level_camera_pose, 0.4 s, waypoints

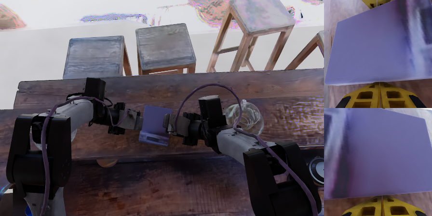R 40 796 367, -65 66 36, 16 -34 93, 0. L -80 792 384, 76 64 12, -15 35 -92, 0. Camera 956, 0 87 49, 100 0 0
R510699342435566536516466593000 L480698346576564512485535408000

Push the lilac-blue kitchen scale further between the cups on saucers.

R505698343430563533513466593000 L482699347578562509484534407000
